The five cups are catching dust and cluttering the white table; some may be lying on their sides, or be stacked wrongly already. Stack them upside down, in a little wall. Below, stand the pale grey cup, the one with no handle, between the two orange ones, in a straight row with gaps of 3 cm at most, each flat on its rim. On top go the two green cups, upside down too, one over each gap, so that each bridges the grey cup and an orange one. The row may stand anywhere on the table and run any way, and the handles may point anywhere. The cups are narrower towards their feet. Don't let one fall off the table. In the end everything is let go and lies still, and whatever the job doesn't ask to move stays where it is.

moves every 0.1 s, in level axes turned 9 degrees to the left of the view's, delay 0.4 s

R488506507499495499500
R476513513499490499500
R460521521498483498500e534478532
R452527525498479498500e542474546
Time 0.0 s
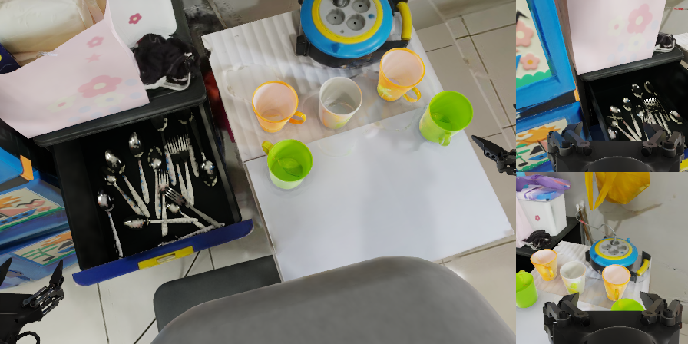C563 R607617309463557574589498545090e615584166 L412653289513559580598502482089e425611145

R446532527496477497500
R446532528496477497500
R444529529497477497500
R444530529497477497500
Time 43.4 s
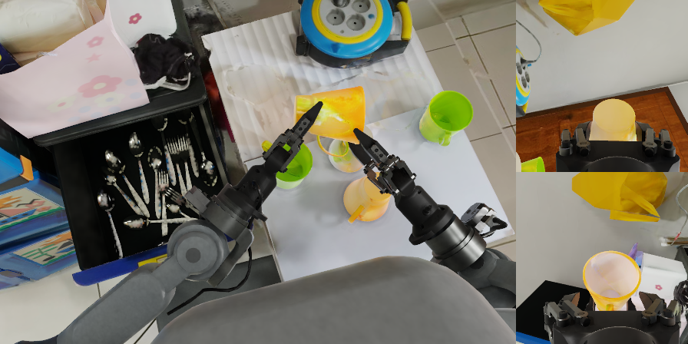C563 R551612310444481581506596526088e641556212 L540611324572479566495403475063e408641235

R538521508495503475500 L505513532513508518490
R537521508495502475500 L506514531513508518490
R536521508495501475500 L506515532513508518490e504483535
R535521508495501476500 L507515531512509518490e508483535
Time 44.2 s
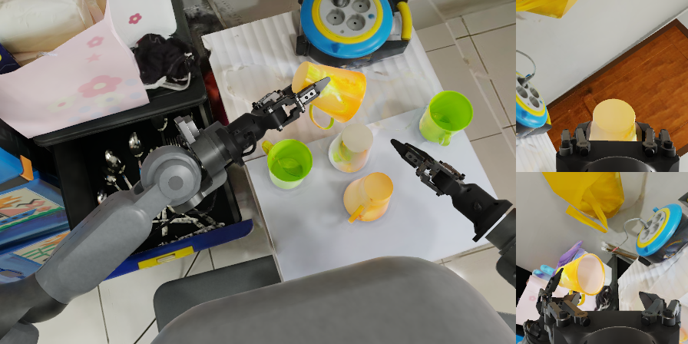C563 R576631312449526582560579513088e632539195 L546619342590497543524420445063e407628260

R532519508495501476500e499496501 L510523513512509517490
R530519508495500476500 L511527506512508518490
R529520507495500476500 L513531498512509518490
R527521507495500477500 L515530494513510517490
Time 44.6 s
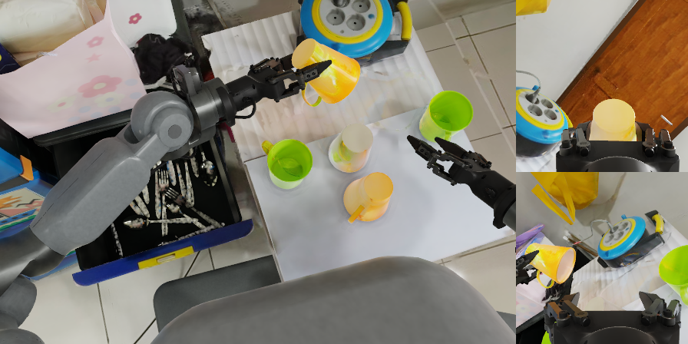C563 R590641315463548579584554506088e630534195 L549625353594513531533440427063e410619274

R523520506494500479500 L514531493512509518490
R522519507494500480500 L514531492512509518490
R514514505496499486500 L514530492513509517490e516474521
R506510503498499492500 L514532492512509518490e518473521
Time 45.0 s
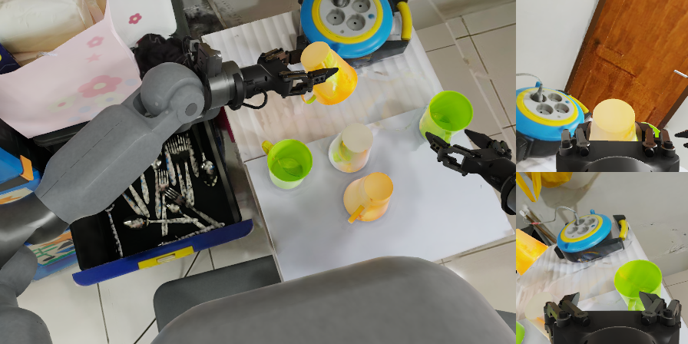C563 R605649318485563576598522502088e631534198 L554636354592531524535463414063e415610283

R503506500499499496500 L511532494511508516490
R500504499 L510531495509507513490
R501502499 L504530497505504508490
L502525498503502504490
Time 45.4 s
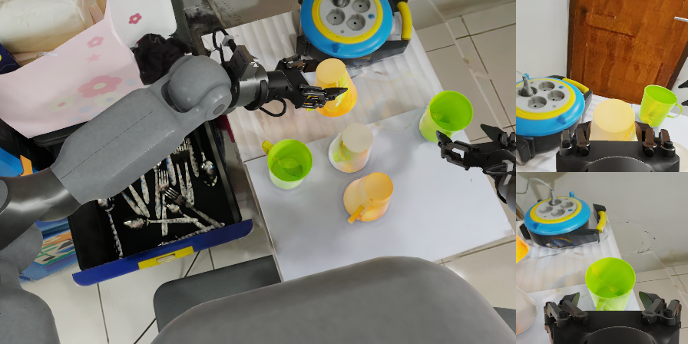C563 R612654320499569573600501501088e634535204 L559648351584550520530488405063e421603290

L499517500
L500512499e502496502
L500505500e502494503
L499503500
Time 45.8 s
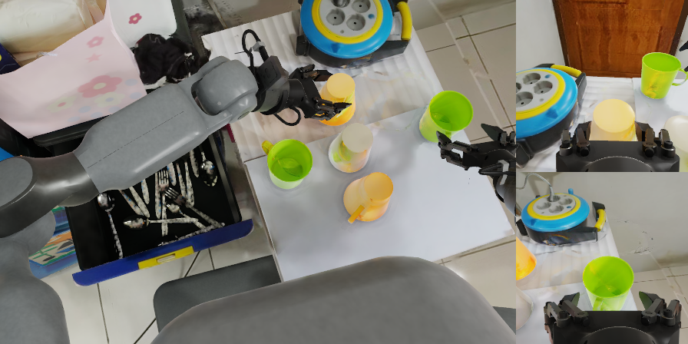C563 R612655321499569572600500502088e634536205 L562658350579558520524500403063e427598294

hold
hold
hold
R499505504 L500504500499500500490
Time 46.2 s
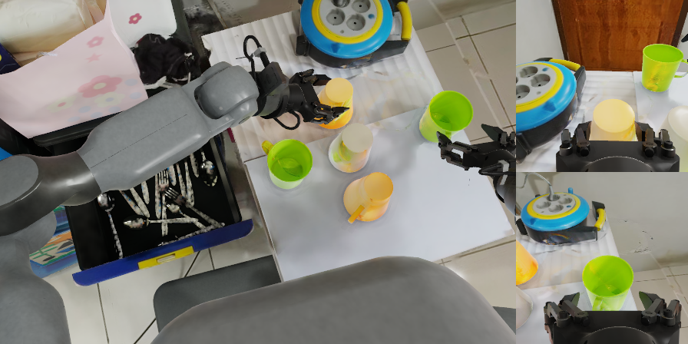C563 R612655320499569572600500502088e634536206 L562660349579558519524500403063e428598295

R499510509 L501507501
R498516515 L502508501498500500490
R498519519 L502507499
R497519520 L501504499499500500517
R497518520 L500503498499500500517
R498515517 L500502498499500500513
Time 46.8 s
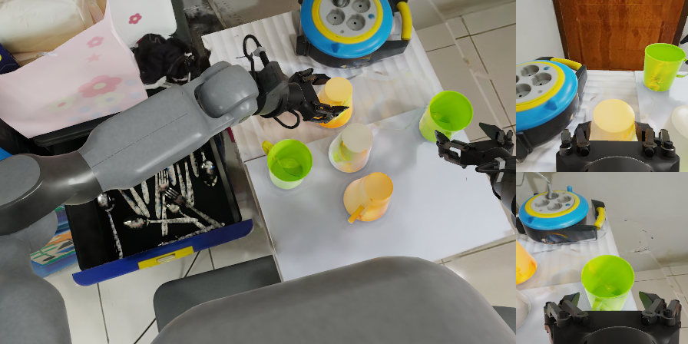C563 R612658323500569572600499501088e636539209 L563662350579559519524499403063e428598295

R498513515 L500502498e501495502
R499508510 L500502498e501494503
R499505507
R500502504500501500493
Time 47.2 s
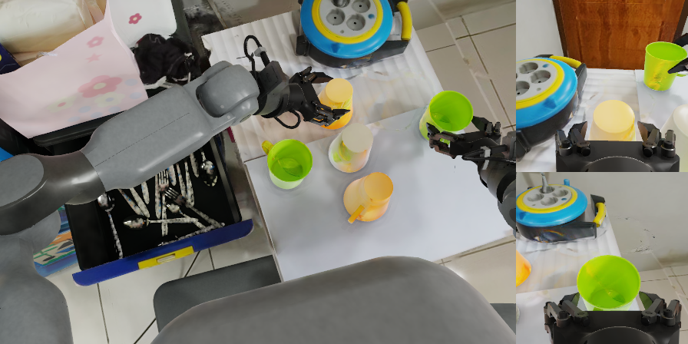C563 R612666330499570572600499502088e640546216 L563662350579559519524498403078e429598295

R500500502500501500493
R499499501500500500486
R499499501500500500486
R499499501500500500486
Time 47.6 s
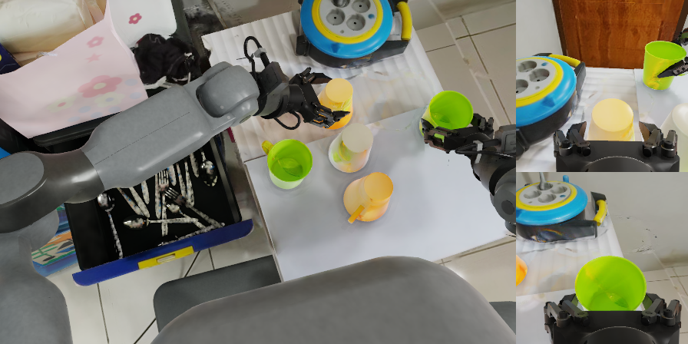C563 R612668333499570572600499502087e641550220 L563663350579559518524498403078e429597295

R499499501500500501493
R499499501500500501493
R500499501501500500493
hold
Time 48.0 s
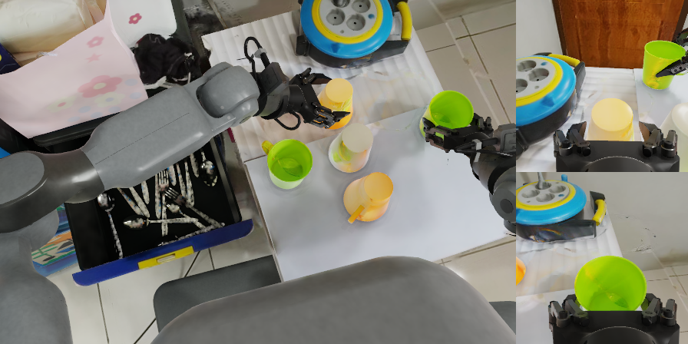C563 R612668333500570572600499502081e641550220 L563663350579559518524498403078e429597295

hold
hold
hold
hold
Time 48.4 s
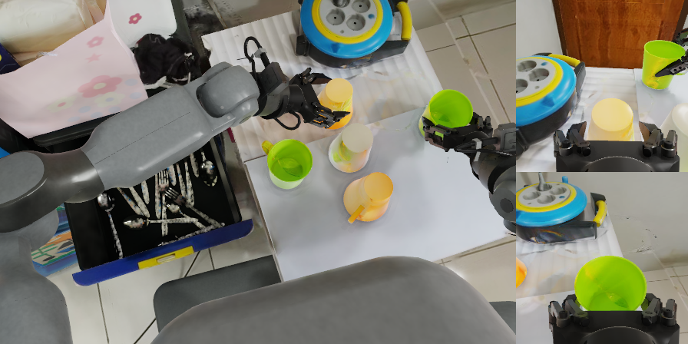C563 R612668334499569572600499501081e641550220 L563663350579559518524498403078e429597295

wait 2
L495493499
L490485498
R499492500 L483476498
R498484500500500501490 L480470497
R492472504502500507490 L482469495498498495500
R487467506503500511490 L485471494495497492500
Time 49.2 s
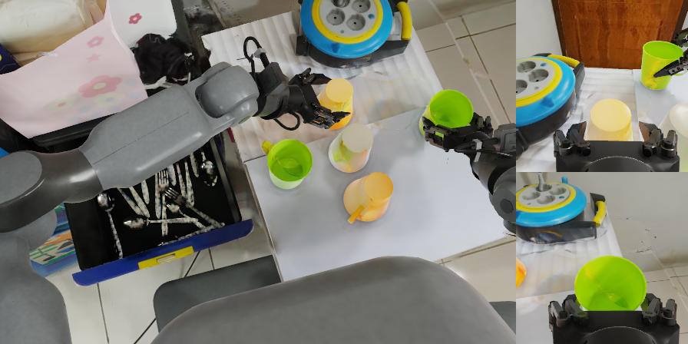C563 R612668333499569572600500501081e641549219 L561661349579559518524498403078e426596295

R481466509505500517490 L488477494491494487512
R474467510506500521490 L492479494488492484511
R475468511506501522490 L492483494486490482508e479520481
R475470510505501523490 L494481495487490481500e481522479
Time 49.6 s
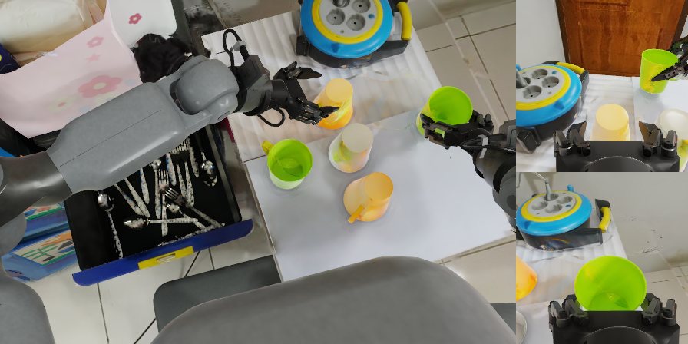C563 R608660334492568573600509502081e640547215 L553650348581555518527493404078e417594292

R474470511506500523490 L492482495487490482500
R474471511506500523490 L493482494486491482500
R473472511506500523490 L493481495487491481500
R470472511506500524490 L493482496487490481500
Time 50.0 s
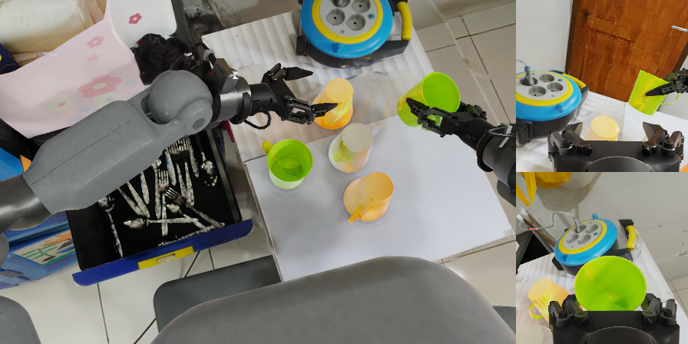C563 R594648338471557577591541504081e639546211 L550641346590537521534469411089e409601285

R469473510505499524490 L492483495486490482500
R469473510505499524490 L493482494486490482500e495530470
R469473511505499524490 L492482494487490482500e498531469
R467474510505499524490 L492482494487490481500
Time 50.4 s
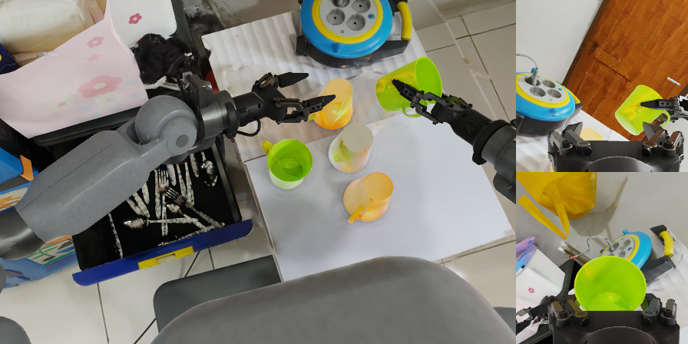C563 R583636342455537581572568509081e640550212 L548634344594517529534443425089e404611276

R467473510506499524490 L492481495487490481500
R466473510506499524490 L493482495486491481500
R467476509505498522490 L492482494486491481500
R468477508504498521490 L492482495487490482500
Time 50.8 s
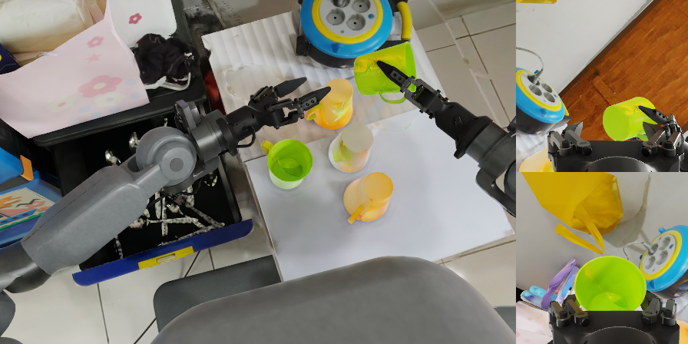C563 R571624346445513583545588516081e641555218 L545627343591499541526422442089e402621265

R476483506503499516490 L494482494488491483500
R482489504502499510490 L494482494488492483500e514524472
R491495502501499505490 L495487496491494488500e513519477
R496498501 L496492497494496492500
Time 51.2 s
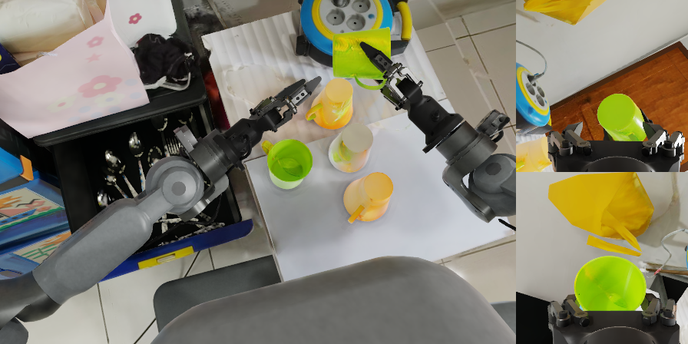C563 R560613349445488583514596523081e642562228 L542620341582486555510408462089e404630255

L497495500498498496500
L499498500
hold
hold
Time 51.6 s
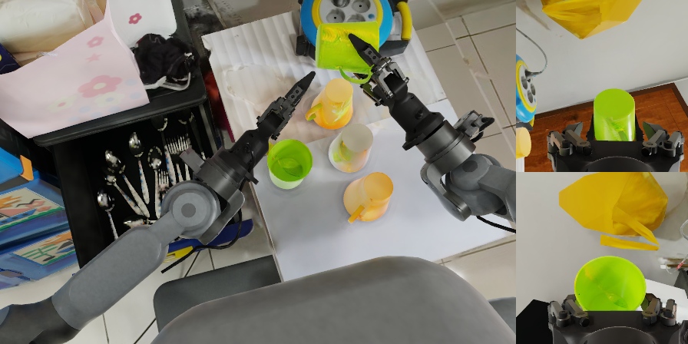C563 R555610350445482582506597525081e642565234 L540615339574480565496403474089e408637247

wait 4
L504499505
L509498509
L515495515
L518495519
L519495519
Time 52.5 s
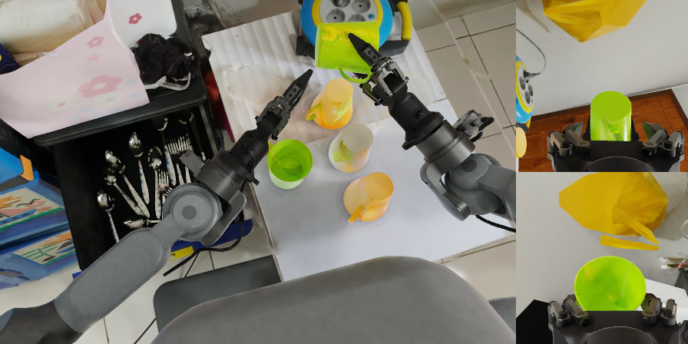C563 R555610350445482582505597525081e642565234 L540614340573479565495403475089e410638247

L518496518e522503513
L516496515e519502511
L512496514
L507498510
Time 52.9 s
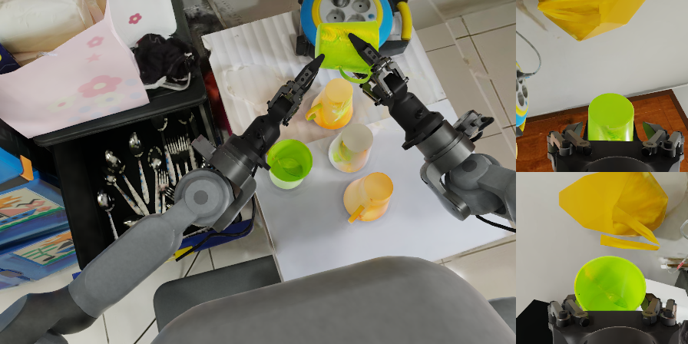C563 R555610350445482582505597525081e642565234 L547612346573479565494404474089e416638252

L505499506
L502500503500499500493
L501500501500500500493
L501500500500500500486
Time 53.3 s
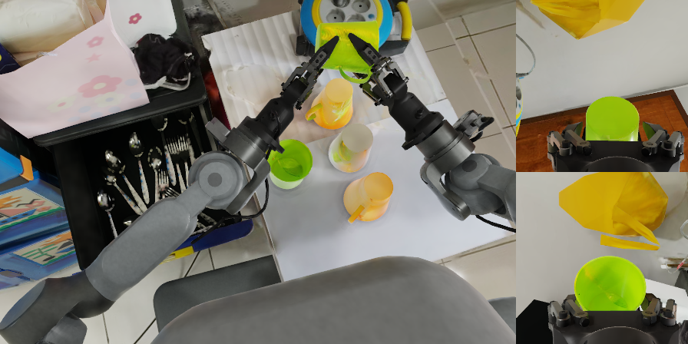C563 R555610350445482582505597525081e642565234 L552610351573479565495403474089e422639256

L500500500500500500486
L500500500500500500486
L500500500500500500486
L500500500500500500493
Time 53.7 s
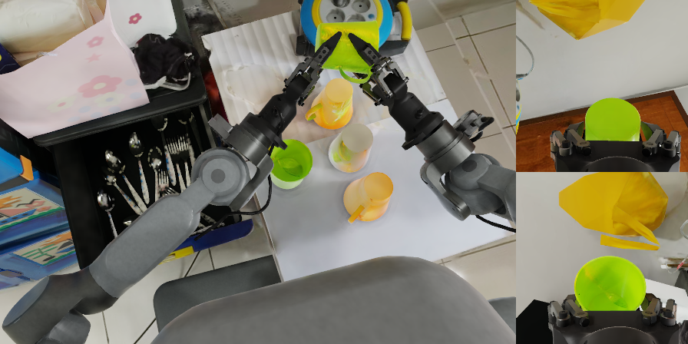C563 R555610350445482582505597525081e642565234 L553610352573479565495403474080e423639257

L500500500500500500493
L500500500500500500493
hold
hold
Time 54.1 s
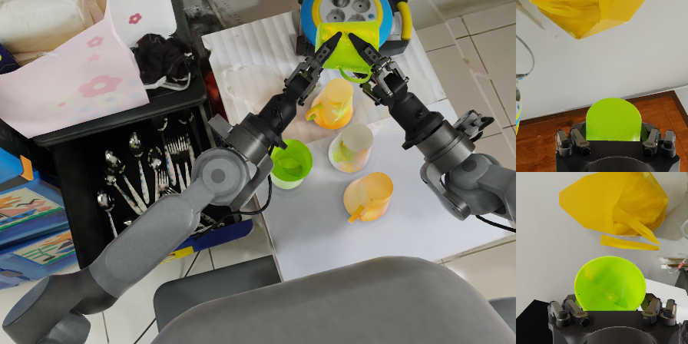C563 R555610350445482582505597525081e642565234 L553610352573479565495403474074e423639257

hold
R500500500500500500514
R500500500500500500509
R500500500500500500507
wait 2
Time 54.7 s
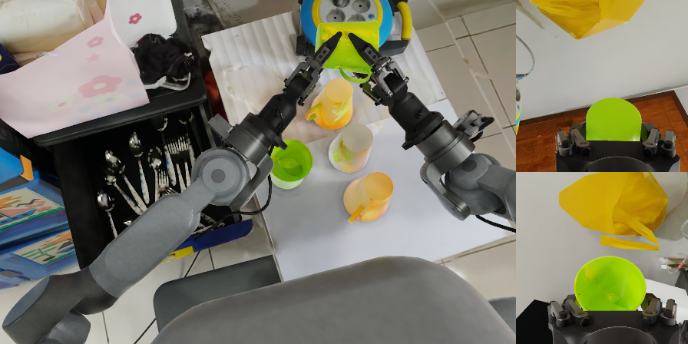C563 R555610350445482582505597525082e642565234 L553610352573479565495403474074e423639257

hold
hold
R504501493
R509503486
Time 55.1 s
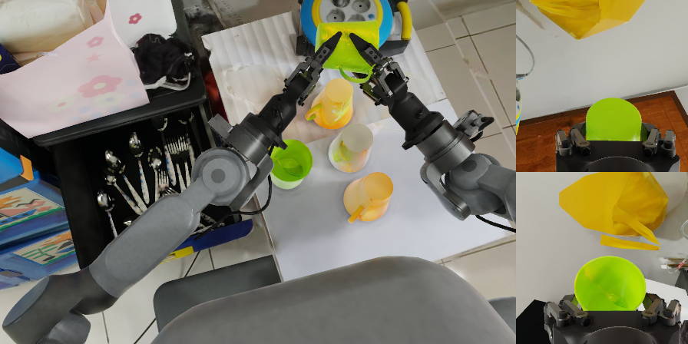C563 R555610350445482582505597525088e642565233 L553610352573479565495403474074e423639257

R516507477
R520508472
R522508470
R523507470 Le496495506
R521495472501500498500 Le495494507
R518484473502499498500
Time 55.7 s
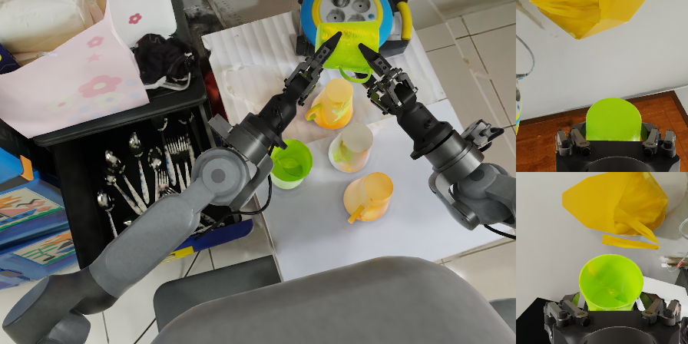C563 R560611343445481581505596526088e642562229 L553610352573479565495403474074e423639257

R516464477505497497500 L502502498503502504490
R514452480506496496500 L503504497506504508490
R515446482508497496500e485479449 L503507496509506513490
R514448481509497495500e484484453 L504509495511508516490
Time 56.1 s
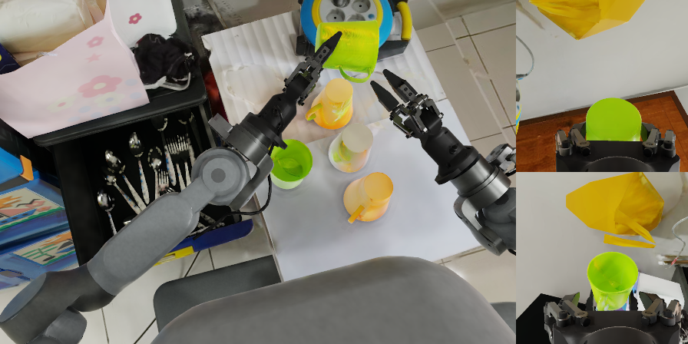C563 R566610332443480580505596527088e641555219 L553610352573479565495403474074e421637259

R515470480509496495500 L505509495512509518490
R516490477509496496500 L505509495513508518490
R517519477506497496500 L505508494513508517490
R516535478505497496500 L505510494512509517490
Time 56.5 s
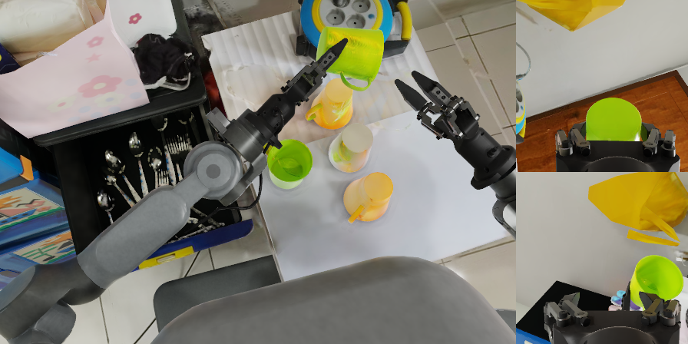C563 R570592323436477574507593536088e638548205 L555613349581484556507407463074e418632263

R510533484503497497500e507518510 L504509495513509518490
R506524490502498499500e505518504 L504508496513509518490e496478518
R503508496 L504508495513509517490e498480517
R501504500 L504507496513508516490
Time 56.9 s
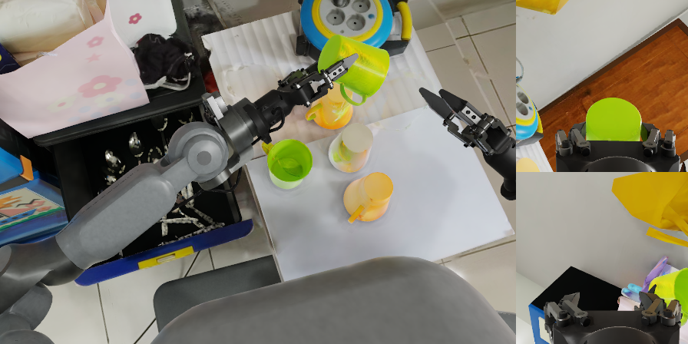C563 R576594314431472567510588547088e637548201 L557617346590497543523420445074e413623271

L505507495513508517490
Re498507491 L506507493513509517490
Re498508488 L506507494513509517490
R502498500 L505508494513509517490
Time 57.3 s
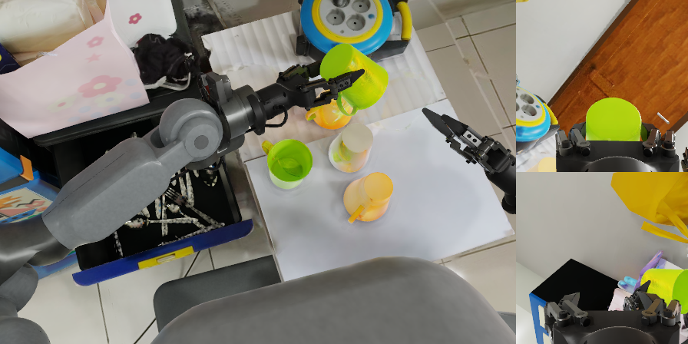C563 R577600311429472565510587549088e638552203 L559621344594514532533439428074e412614279

L505507493513509517490
L505507493512510517490
Re498508489 L506507493512510517490e511452523
Re497510488 L505508495513509517490e513447523
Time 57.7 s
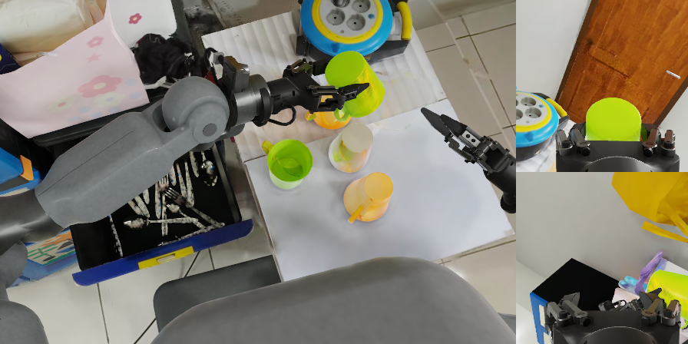C563 R577600311429471565510587549088e638554201 L561624341592532524536463414074e414603287

R501498500 L503512496512508515490
L501517497510506513490
L500520498505503508490
L500518499502502504490e506479506
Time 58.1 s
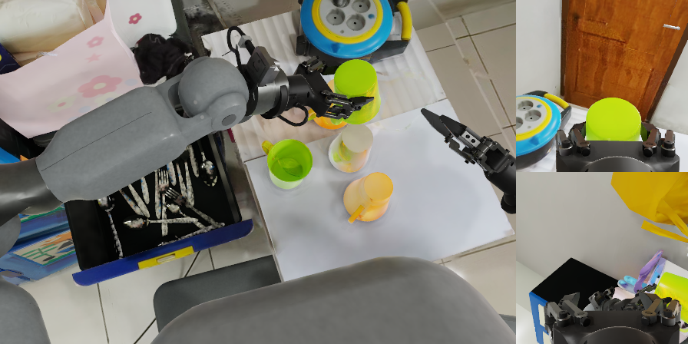C563 R577600311429471565510587549088e638555200 L564627338585550519529487405074e418590294

Re497510489 L498514501e503477505
Re497511488 L497509503
R501498500 L498504502
L498502501
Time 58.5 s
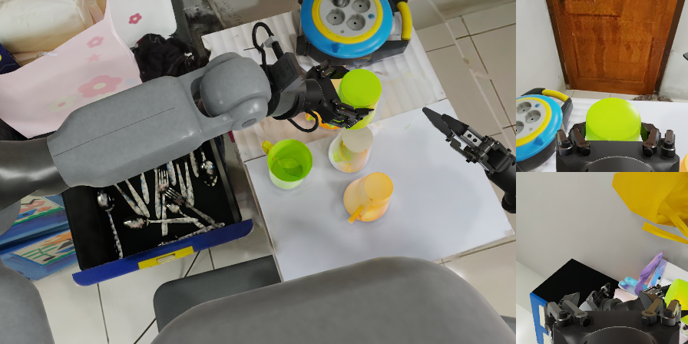C563 R577600311429471565510587549088e637557198 L565634336579558519524499403074e422581298

L498500501
L498500501
L498500501
L499500501
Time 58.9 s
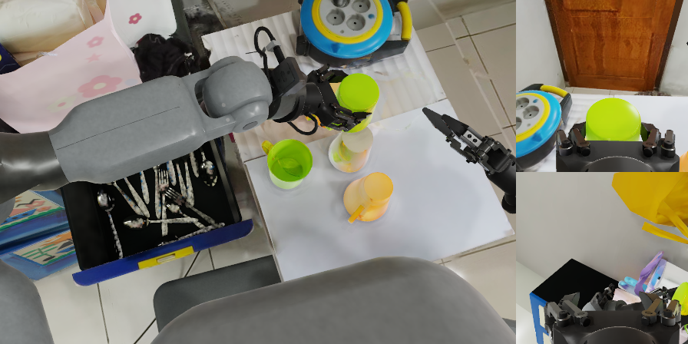C563 R577600311429471565510587549088e637558196 L565636337579559519524500403074e423578299

L499500501
hold
hold
hold
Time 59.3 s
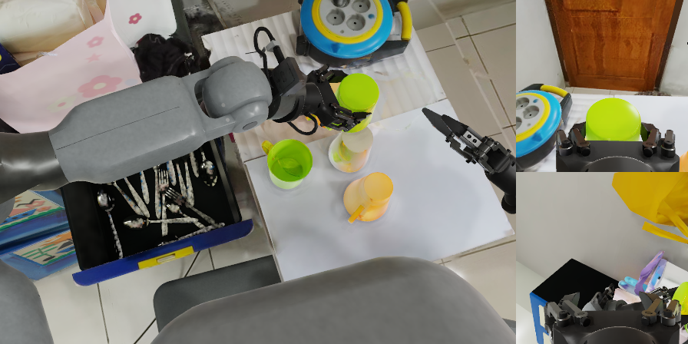C563 R577600311429471565510587549088e636559196 L565636337579559519524500403074e423577299

L500503501
L500506501
L500507500
L500507498e502492502
L501504499500500500516e502491502
L500501500500500501516
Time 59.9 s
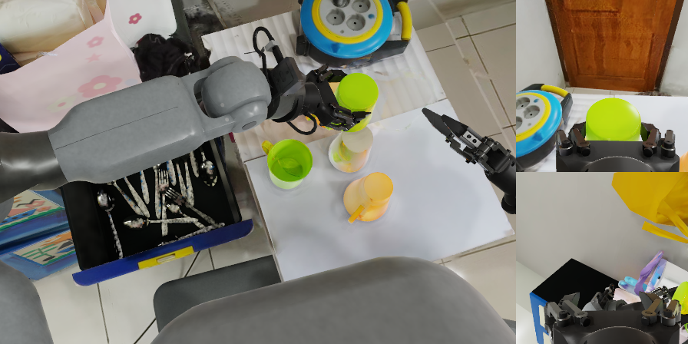C563 R577600311429471565510587549088e636559195 L565637338579559519524500403074e423577299

L501500500500500500513
hold
hold
hold
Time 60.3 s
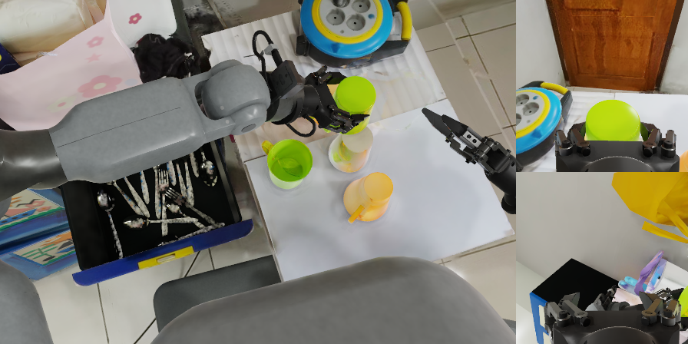C563 R577600311429471565510587549088e636559195 L565638337579559519524500403085e423575299

hold
L495494499
L490488498
L485478497
L483472495
L479477490500498500500e478478493
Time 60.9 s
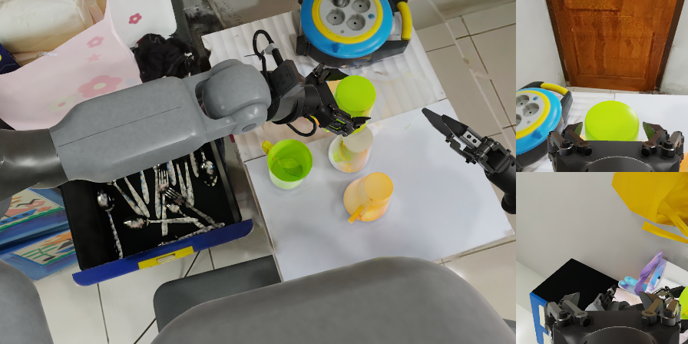C563 R577600311429471565510587549088e636559195 L564638337579559519524500403089e422574299

L477485487500496501500e477480491
L471504479499491502500
L467518474498487503500
L466529465497486504500e477509487
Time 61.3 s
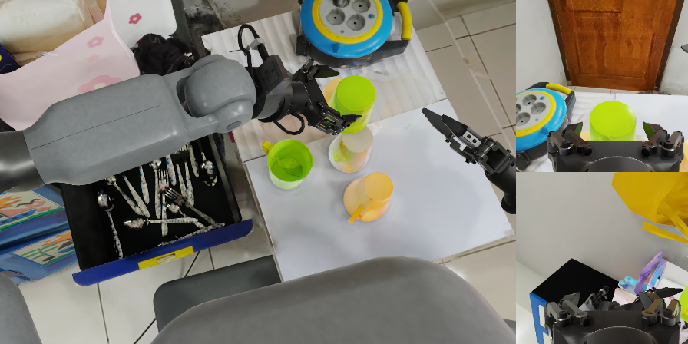C563 R577600311429471565510587549088e636559195 L557630336578559521526499404089e415571296

L467532463497485504500e482510489
L465534463497484504500
L465534463497484504500
L468531465497486503500
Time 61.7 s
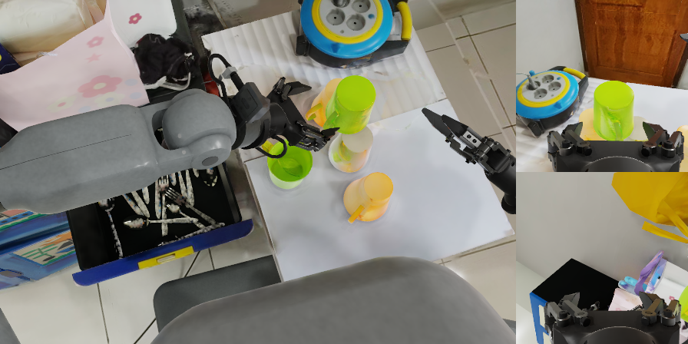C563 R577600311429471565510587549088e636559195 L544635329570562534544500410089e406571292

L471529468497487503500
L479521476498490502500
L488514482498494501500
L494506492
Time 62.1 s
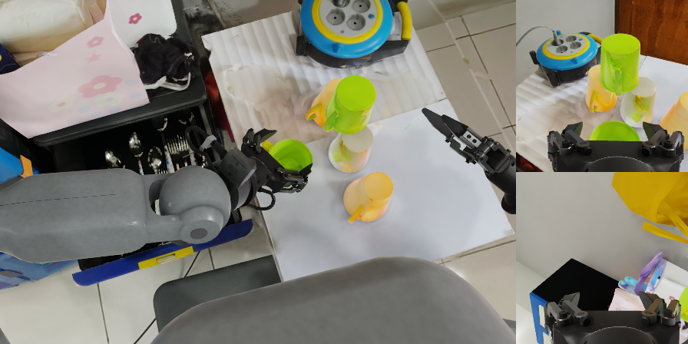C563 R577600311429471565510587549088e636559195 L529648317557567548564501423089e401577288

L498502497
hold
hold
L503505503
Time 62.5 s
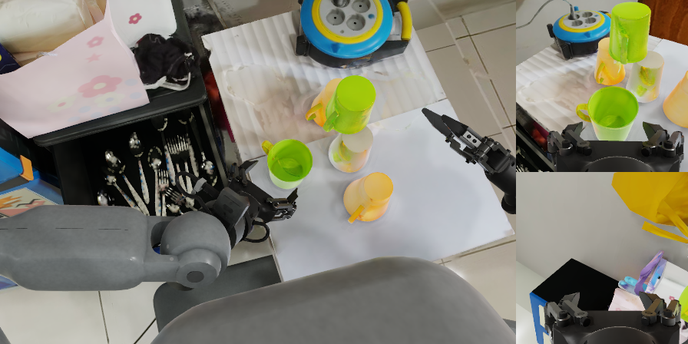C563 R577600311429471565510587549088e636559195 L523654311550569553572501430089e400583286

L507509506
L511516510
L513519513
L512521514
L512519515
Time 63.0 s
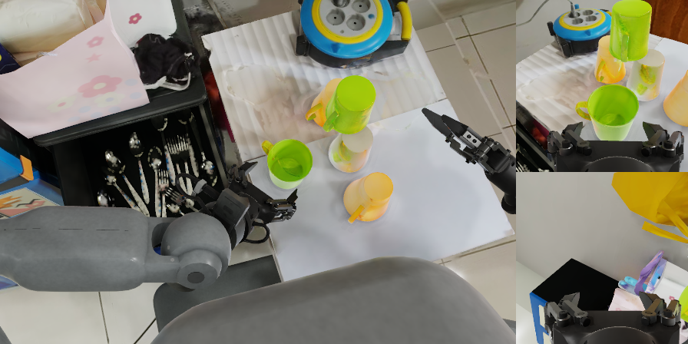C563 R577600311429471565510587549088e636559195 L524656312550569553572501431089e401585287

L510517512
L509514511e509513501
L506510506e505511499
L504505505
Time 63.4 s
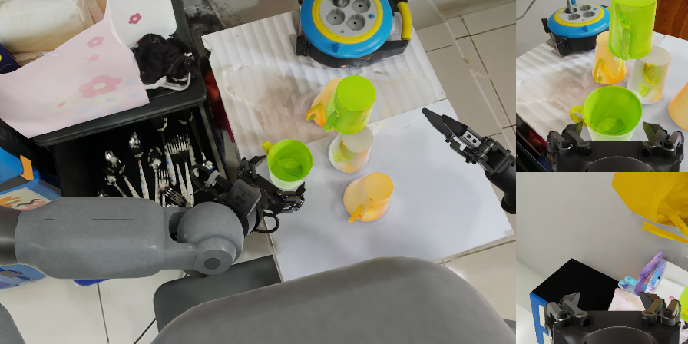C563 R577600311429471565510587549088e636559195 L529663317550569552572501430089e406588289

L503501502500501500493
L502499501500501500493
L501498501501500500486
L501498501501500500486
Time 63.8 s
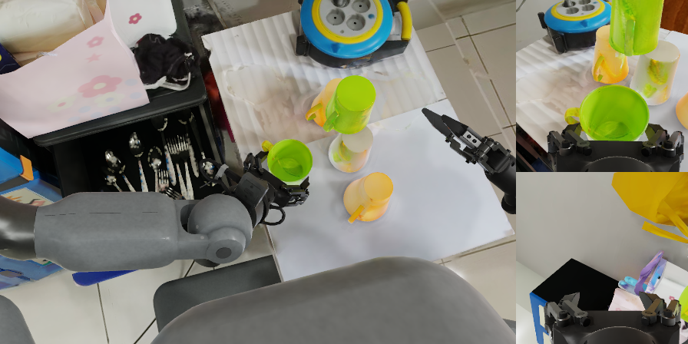C563 R577600311429471565510587549088e636559195 L531667320549569552572501431089e409591289

L501499501500500500486
L501499500500500500493
L501499500500500500493
L501499501500500500493
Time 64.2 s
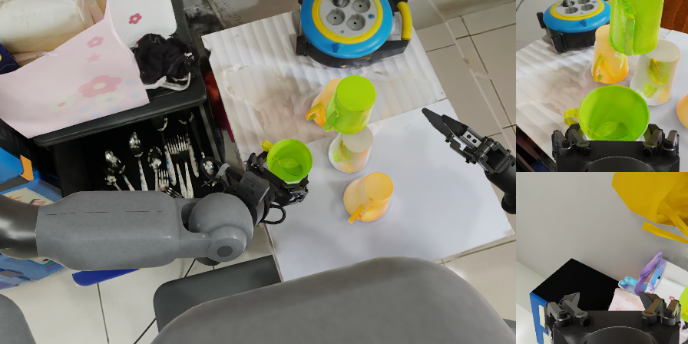C563 R577600311429471565510587549088e636559195 L531668320549569553572502430081e409592290

hold
hold
hold
hold
